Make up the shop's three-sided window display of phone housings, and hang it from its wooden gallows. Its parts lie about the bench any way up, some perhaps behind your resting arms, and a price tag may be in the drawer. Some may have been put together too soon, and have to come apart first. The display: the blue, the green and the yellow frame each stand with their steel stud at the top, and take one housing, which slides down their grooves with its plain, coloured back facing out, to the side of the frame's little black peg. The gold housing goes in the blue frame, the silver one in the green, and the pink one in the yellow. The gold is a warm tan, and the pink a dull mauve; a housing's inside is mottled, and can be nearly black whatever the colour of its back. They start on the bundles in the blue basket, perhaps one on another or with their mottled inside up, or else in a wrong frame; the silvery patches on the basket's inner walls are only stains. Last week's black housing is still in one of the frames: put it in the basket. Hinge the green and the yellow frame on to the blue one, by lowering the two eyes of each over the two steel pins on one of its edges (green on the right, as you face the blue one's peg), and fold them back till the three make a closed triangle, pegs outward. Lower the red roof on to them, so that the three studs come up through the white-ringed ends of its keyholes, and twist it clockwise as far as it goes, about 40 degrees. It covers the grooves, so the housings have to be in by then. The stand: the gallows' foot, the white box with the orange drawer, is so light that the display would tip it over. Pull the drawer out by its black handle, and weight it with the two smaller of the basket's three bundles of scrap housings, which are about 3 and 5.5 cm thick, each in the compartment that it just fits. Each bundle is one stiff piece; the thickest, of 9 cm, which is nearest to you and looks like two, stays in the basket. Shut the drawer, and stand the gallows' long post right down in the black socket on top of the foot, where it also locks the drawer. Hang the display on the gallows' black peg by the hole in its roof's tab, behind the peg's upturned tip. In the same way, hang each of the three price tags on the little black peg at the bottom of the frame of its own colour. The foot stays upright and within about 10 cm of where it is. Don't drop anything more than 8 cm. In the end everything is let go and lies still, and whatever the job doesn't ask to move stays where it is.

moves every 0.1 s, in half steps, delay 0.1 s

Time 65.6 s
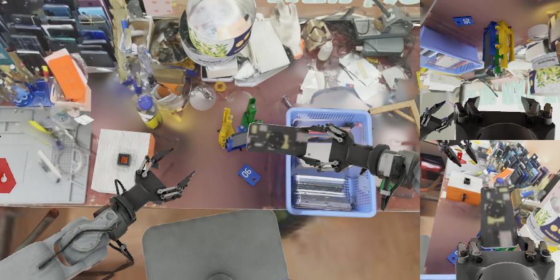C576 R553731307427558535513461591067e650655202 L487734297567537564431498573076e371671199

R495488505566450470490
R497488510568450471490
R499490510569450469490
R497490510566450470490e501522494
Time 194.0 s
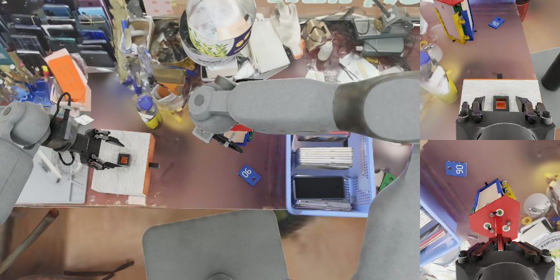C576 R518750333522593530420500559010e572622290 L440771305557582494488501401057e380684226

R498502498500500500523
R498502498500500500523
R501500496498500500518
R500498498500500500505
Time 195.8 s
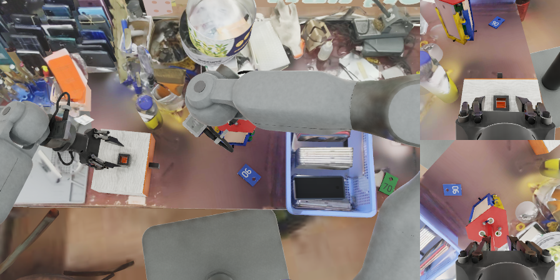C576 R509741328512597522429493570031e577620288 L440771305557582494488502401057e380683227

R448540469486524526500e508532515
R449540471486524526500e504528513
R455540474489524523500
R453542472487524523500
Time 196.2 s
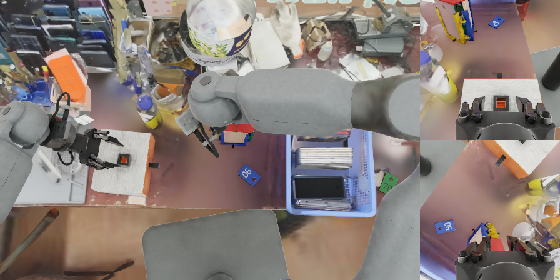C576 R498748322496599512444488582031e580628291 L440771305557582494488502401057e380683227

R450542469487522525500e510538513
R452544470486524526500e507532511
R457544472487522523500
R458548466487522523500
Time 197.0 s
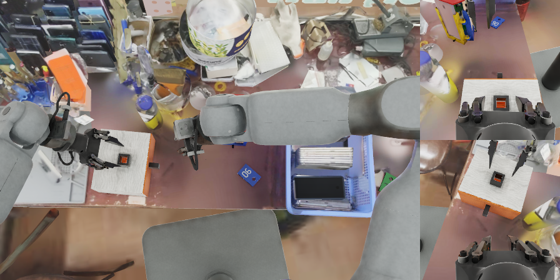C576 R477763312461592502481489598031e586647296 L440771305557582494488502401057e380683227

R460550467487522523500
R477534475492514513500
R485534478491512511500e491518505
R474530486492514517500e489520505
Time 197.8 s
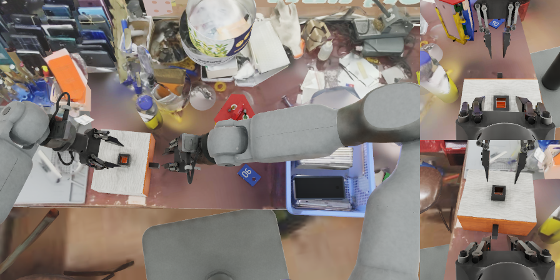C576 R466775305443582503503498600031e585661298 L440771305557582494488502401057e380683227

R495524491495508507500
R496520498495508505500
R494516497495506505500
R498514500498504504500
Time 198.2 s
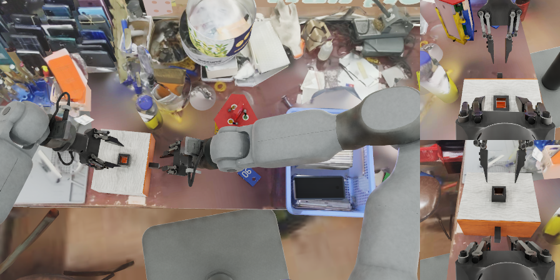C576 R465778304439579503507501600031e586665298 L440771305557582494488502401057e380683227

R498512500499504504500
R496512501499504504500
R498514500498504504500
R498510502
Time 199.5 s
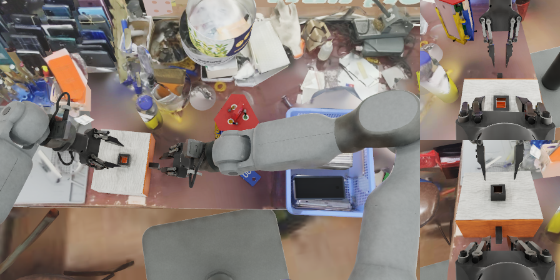C576 R464782304436577504511503599031e586670297 L440771305557582495488502401057e380683227

R490534501500502500500 L501534492500500502500
R492530497 L505528495
R495524495 L504520497
R494518497 L504518497
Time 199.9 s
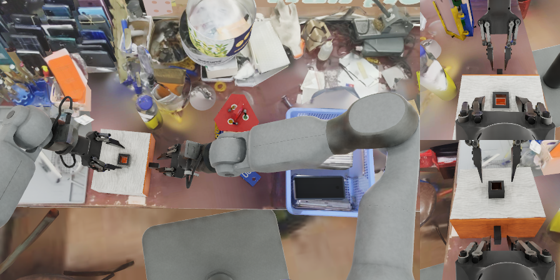C576 R462787304435576505512503599031e584673298 L440776305556582495488502401057e380684226

R494514499 L500518498
R494512499 L502516498
R494510499 L502514498
R494510497 L502514498
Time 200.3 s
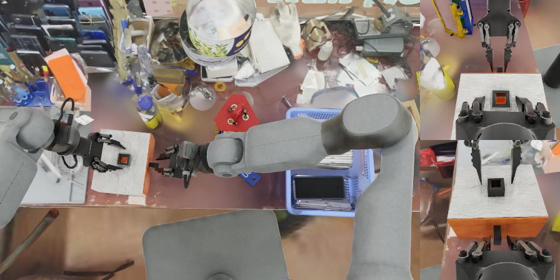C576 R460789305436576505512503599031e582675298 L440778305556582495488502401057e380685227

R494510497 L500514498
R494508497 L500512498
R496504498 L502508498
L502506498e501494506
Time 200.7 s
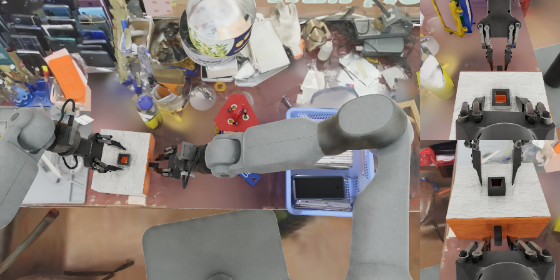C576 R459791304436576505512503599031e581676298 L440780305556582495488502401057e381686227

R500502500500500498494 L502506498500502500494e501494506
R500502500500500498494 L502502500500502500494
R500500498500500500487 L502500502500500500487
R500500500500500500487 L502500500500500500487
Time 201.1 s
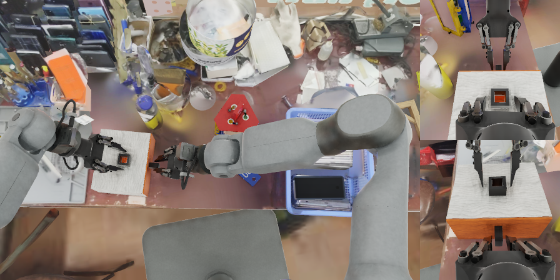C576 R459791304436577505512503599025e580676298 L440781304556582495487502401050e381685228

R500500500500500500487 L502500500500500500487
R502500500500500500490 L502500500500500500487
R502500500500500500492 L502500500500500500487
R502500500500500500495 L502500500500500500487
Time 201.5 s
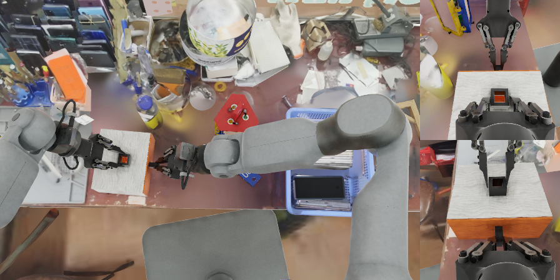C576 R459791304436577505512503599014e580676298 L440781304556582495488502401033e381685228

R502500500500500500495 L502500498500500500487
R502500500500500500504 L502500498500500500494
L502500498500500500494
L502500500500502500494
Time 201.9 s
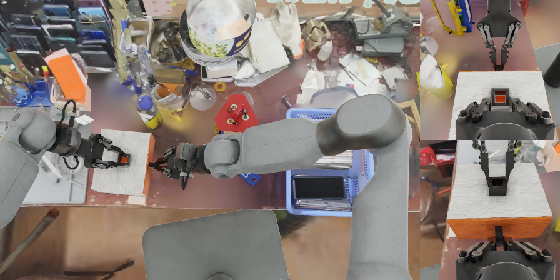C576 R459791304436577505512503599014e580676298 L440781304556582495488502401032e381685228

L502500500500502500504
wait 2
R512500498
R525500497
R547500496
R561500496
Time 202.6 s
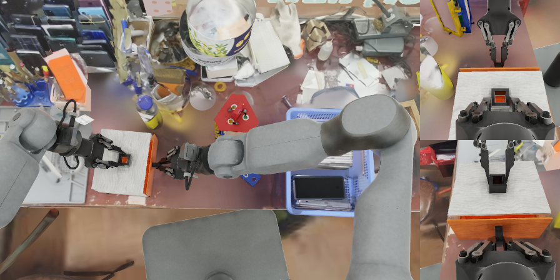C576 R462791304436576505512503599014e583676298 L440781304556582495487502401032e381685228

R567500495
R567500497
R567500497
R567500497
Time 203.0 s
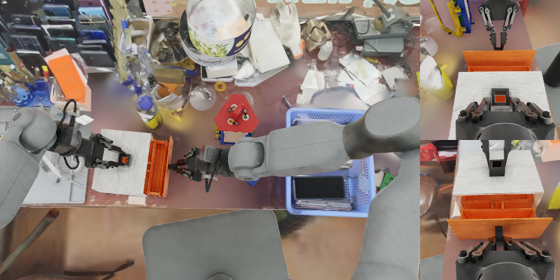C576 R475791303436576505511503599014e593673295 L440781304556582495487502401032e381685228

R563500496
R555500497
R545500498
R536500499
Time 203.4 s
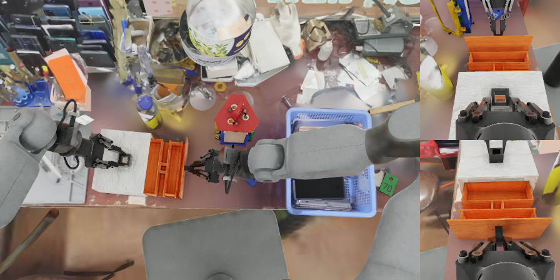C576 R486791301436576505512503599014e601670292 L440781304556582495487502401032e381685228

R530500500
R524500499
R520500501
R516500500
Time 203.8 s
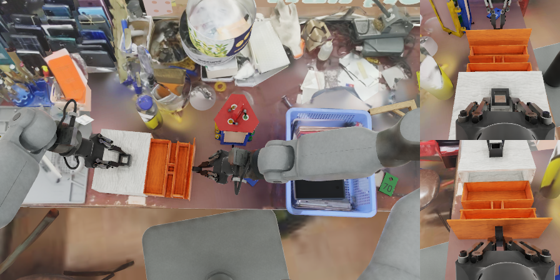C576 R491791301436576505512503599014e606669290 L440781304556582495487502401032e381685228

R510500501
R510500501
R512500502
R512500500
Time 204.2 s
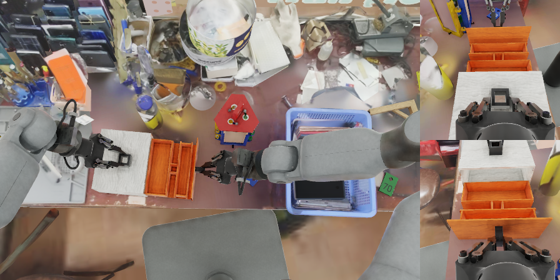C576 R493791301436576505512503599014e607669289 L440781304556582495487502401032e381685228

R512500500
R508500501
R504500502
hold
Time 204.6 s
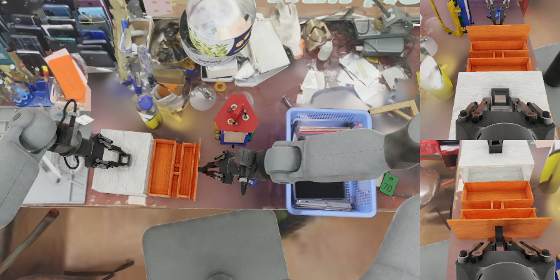C576 R495791300436576505512503599014e608668288 L440781304556582495487502401032e381685228

hold
R502500500500500500519 L500500500500500500521
R500500500500500500519 L500500500500500500521
R500500500500500500514 L500500500500498500516
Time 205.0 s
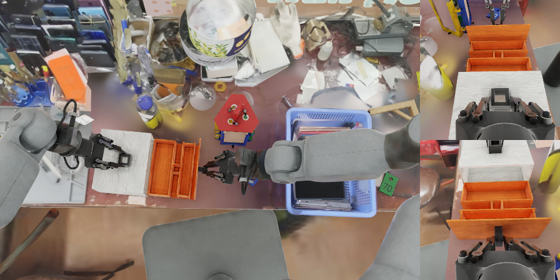C576 R495791301436576505512503599023e608668288 L440781304556582494487502401042e381685228

hold
hold
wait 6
R512458500
R524416499
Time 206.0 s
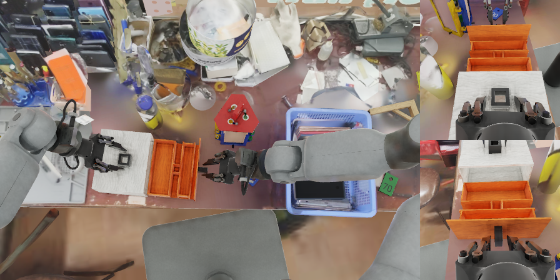C576 R495790300436577505512503599031e610667287 L440781304556582495488502401052e381685228

R539396507502500502540
R549400510502500502540
R563430514502500500531
R567454515502500502512
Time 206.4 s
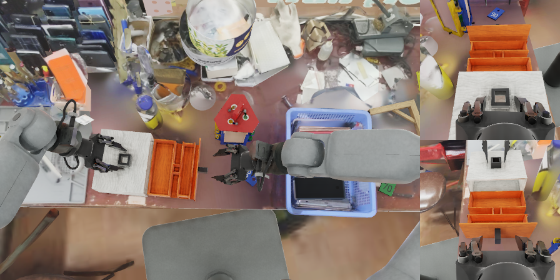C576 R503772300436577504510503599066e621657278 L440781304556582495488502401052e381685228

R571472513
R573478513
R573482513
R573484513
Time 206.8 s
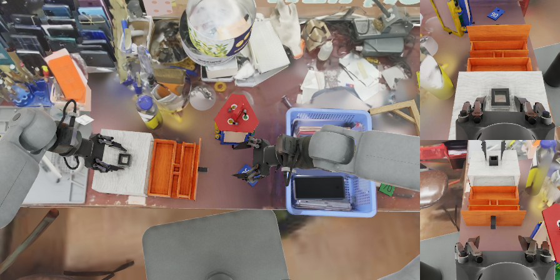C576 R517767302436576503509503600073e633654265 L440781304556582495488502401052e381685228

R573486513
R575488516502502502500
R575490516
R576490518
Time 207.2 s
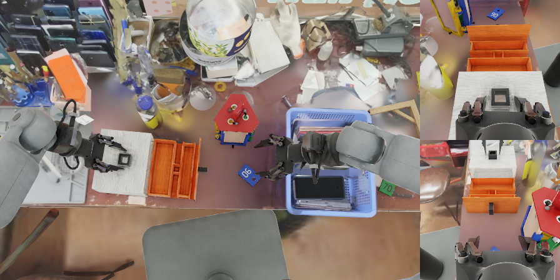C576 R532765302435576502508503600073e641656252 L440781304556582495488502401052e381685228

R575490516
R573490515500502502500
R573492515
R576496518
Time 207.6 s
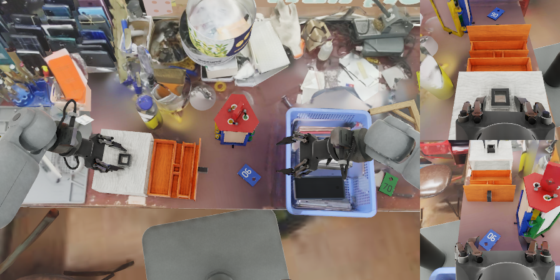C576 R547763304435576501507504600073e647661239 L440781304556582495488502401052e381685228

R575496516502502502500
R572496517
R574500518
R575500516
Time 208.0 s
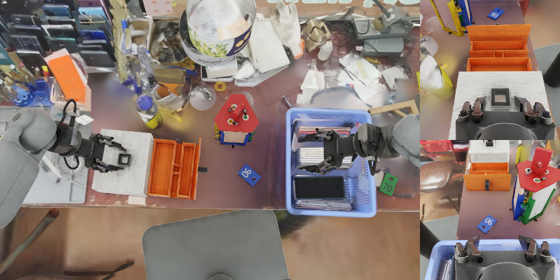C576 R561763305434576501506504600073e649667229 L440781304556582495488502401052e381685228

R575504514502502502500
R573506513
R569510511
R545506508
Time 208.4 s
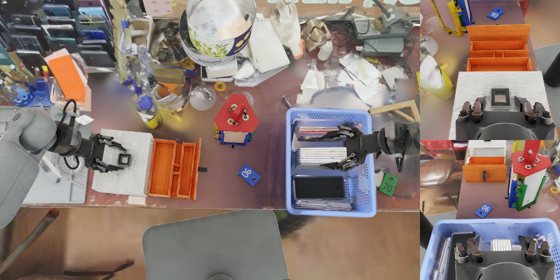C576 R576764308433575502506503600073e650670224 L440781304556582495488502401052e381685228

R532516504
R526524503
R524528501
R518524500
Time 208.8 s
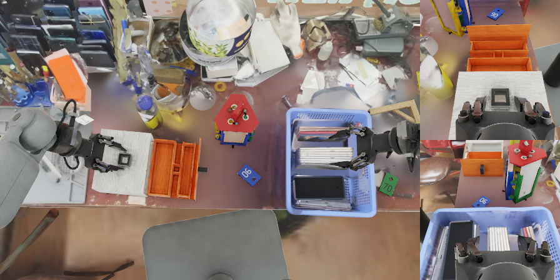C576 R582767309433575503507503600073e650669225 L440781304556582495488502401052e381685228

R514518500498498500500
R514516500
R512514502
R510512499
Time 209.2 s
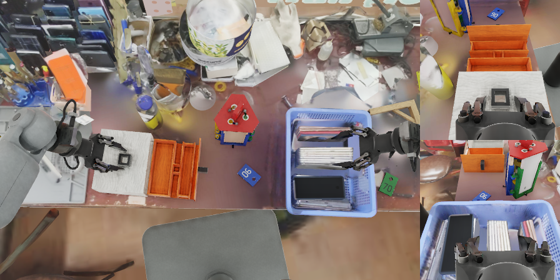C576 R585770309433574501506503600073e649667228 L440781304556582495488502401052e381685228

R508510499
R508510501
R508510501
R506508499
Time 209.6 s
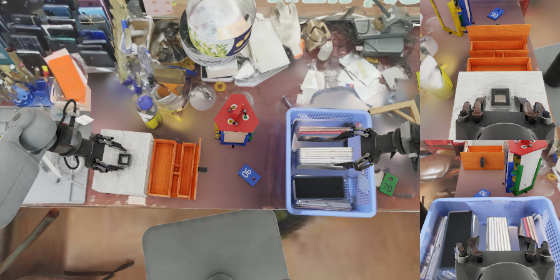C576 R586772309433575501506503600073e649666229 L440781304556582495488502401052e381685228

R502504498
hold
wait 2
R502526500
R502546500500498500500
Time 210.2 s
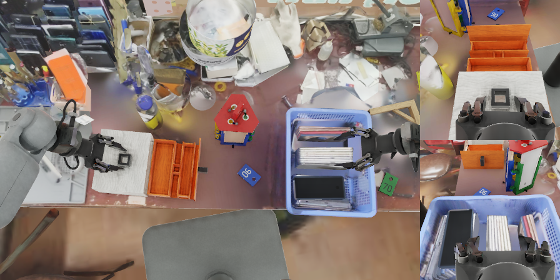C576 R587773309433574502506503600073e649666231 L440781304556582495488502401052e381685228

R507552493
R505544495
R505536495498496498500
R503524494
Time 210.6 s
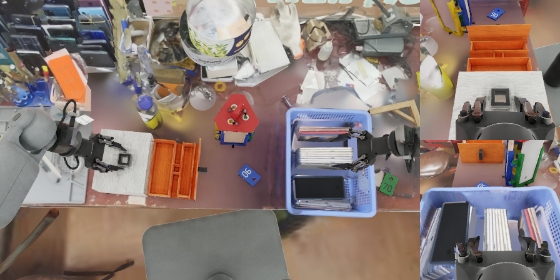C576 R587781310433574501505502600073e646661241 L440781304556582495488502401052e381685228

R502518496
R502516498
R502516498
R502516498
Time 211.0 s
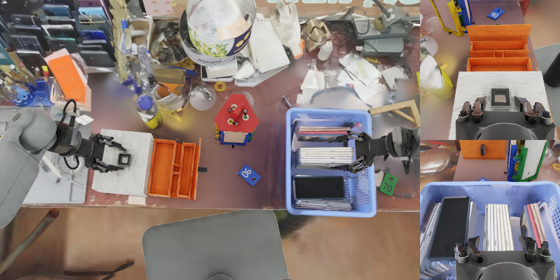C576 R587784309433574500504503600073e645660245 L440781304556582495488502401052e381685228

R500514498
R502512498
R502512498
R502510500
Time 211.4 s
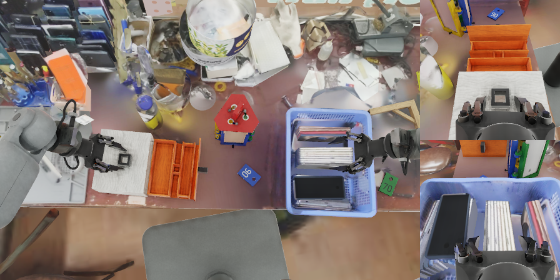C576 R587787309433574500504503600073e644660248 L440781304556582495488502401052e381685228

R500506498
hold
R500502500500500500460
R500502500500500500460
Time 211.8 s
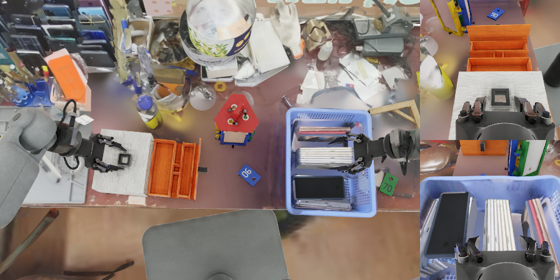C576 R587788309433575500504503600068e643660249 L440781304556582495488502401052e381685228

R500500500500500500460
R500500500500500500460
R500500500500500500460
R502500500500500500460
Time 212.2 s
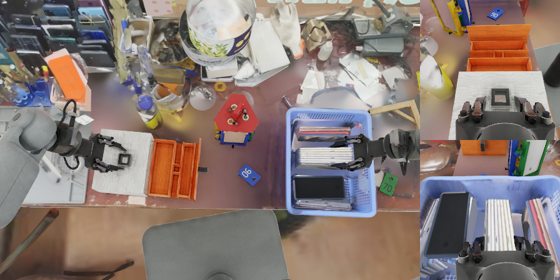C576 R587788309433575500504503600053e643660248 L440781304556582495488502401052e380685228

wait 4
R500474502 L504470499
R500446502 L508438497
R493408509 L525414497502496502524
R488384517505502505490 L541408493501490506524
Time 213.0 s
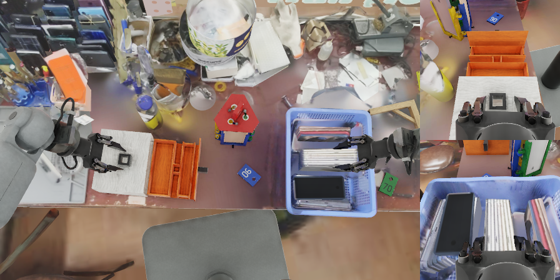C576 R589783307436576497503506600053e646662242 L441774303556583495489501401056e379683226

R479376523507504507490 L565414482501490506516
R475378521509504507490 L579418478501490506500
R455416508507498507490 L576436476501492504500
R436452500507494505490 L565446478503494504500
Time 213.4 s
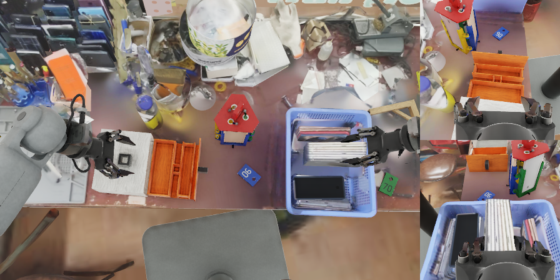C576 R587763307435576498504506600053e650671224 L453758300552586500499500400076e377677223

R427472489504490502490 L557454479501494504500
R425476486502490502490 L561452482501494504500
R423480484502492500490 L561456484501494504500
R422482482502490500490 L563454482501494504500
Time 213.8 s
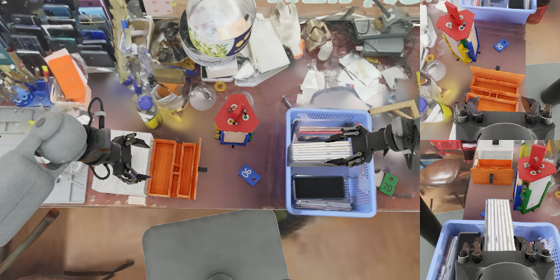C576 R574758305434575497499504600053e650671223 L465749296548588503506500400076e377675224

R447484487502492502490 L538470489
R449486487500492502490 L540472489502498502500
R437486486500494500490 L548466486499492504500
R422482478500490500490 L553460481501494508500
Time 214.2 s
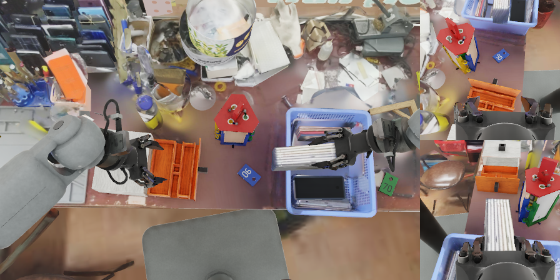C576 R563756303434575494495504600053e650668227 L475742293548588505512500401076e378668228

R450486483502492500490 L522480487501498508500
R452488484502492500490 L524482485501498506500
R437488486500492500490 L544472484499492504500e543392530
R420482478500488502490 L555462479501494508500e558376536
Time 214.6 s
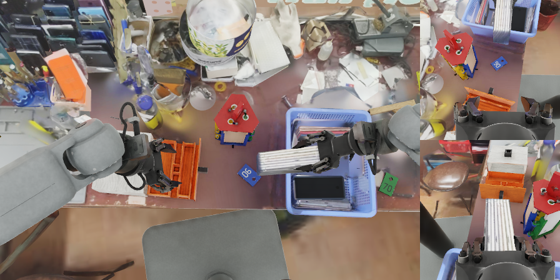C576 R552754300435575492491504600053e649665232 L484736290545589507517500401076e383646234

R450490483500492500490 L526480489501498508500
R452490482500492500490 L528496487501498506500
R438488482500492500490 L544504486499492504500e546452534
R422482476500490500490 L555504479499494506500e561444540
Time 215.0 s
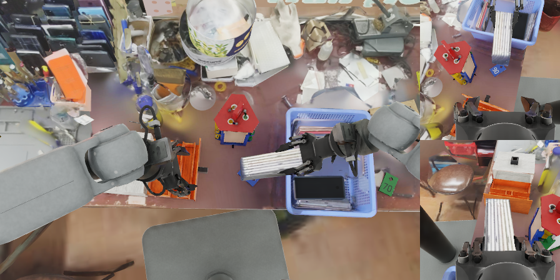C576 R541752297435575488487504599053e646660240 L492732287541591509521500402076e391631240

R450488483502492500490 L530504490501496506500
R450488483502492500490 L517512496
R438486482500492500490 L516520500e534472519
R428482477500488502490 L519524496e544464522
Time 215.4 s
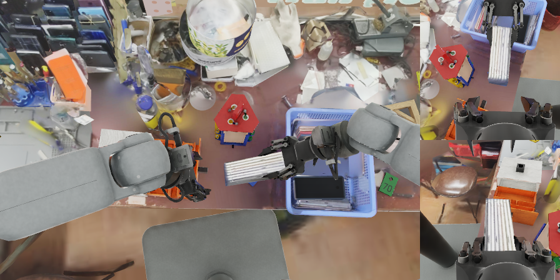C576 R530750294436575486483504599053e643655248 L499734285539592511524501403076e399624246

R450488483502492500490 L506516503
R459490487502494500490 L501506504
R457488486500494502490 L501500504e529462498
R459488487500494502490 Le539450495
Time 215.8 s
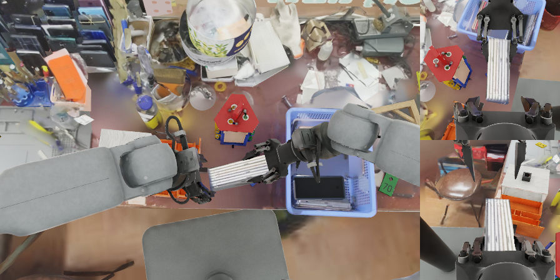C576 R520749292436575483479504598053e638651257 L501737285539592510524501403076e404620248

R467490490 L493500505
R473492490500496500490 L496500503
R477492491 Le533464496
R481492493502496500490 Le543454493
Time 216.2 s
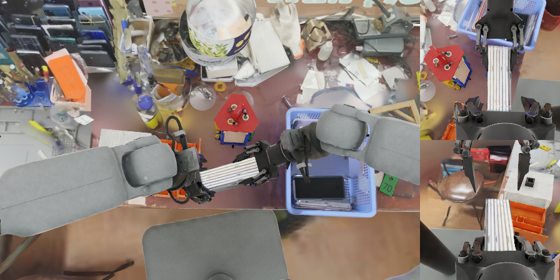C576 R515748290437575482477504597053e635649261 L501737285539592510524501403076e409614248

R483492494 L493500505
R482492496 L496500503
R483492494 Le523478497
R483492494500496502490 Le529474496
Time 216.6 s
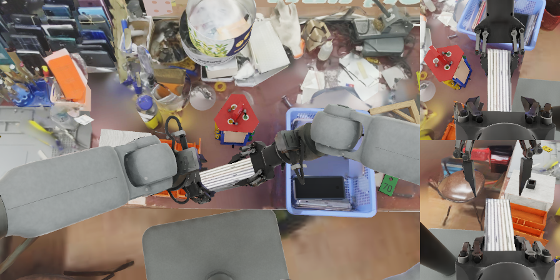C576 R513748289437576482476504597053e633648263 L501737285539592510524501403076e414609247

R487492494 L498500504
R490492499
R494494501
R494494499
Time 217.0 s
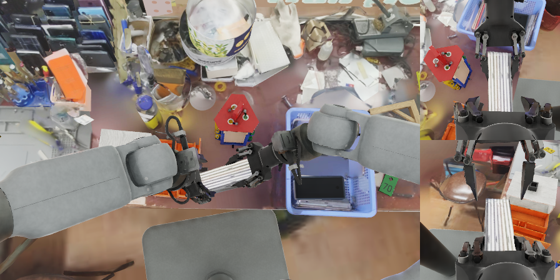C576 R511747289437575480475504597053e632648265 L501737285538592510524501403076e417606247

R494494499
R494494499
R494494499
R496494499
R496494499
R496494499
R496494501
R496494501
R496494499
R496496499
R498496502
R498496500
R496496499
R496496499
R498496500
R498496500 L510520501500500498500
R496496499 L520534503
R496496499 L518540498496502498500
R498496500 L516532500
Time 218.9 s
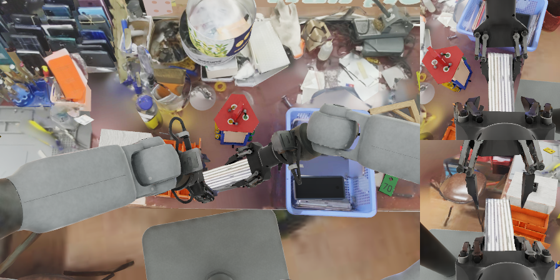C576 R511747289437575480475504597053e632648265 L503741286539591511523501403076e419608250

R498496500 L512524502
R496496501 L510520499
R496496501 L508516501e492522515
R498496500 L506514501e490524513
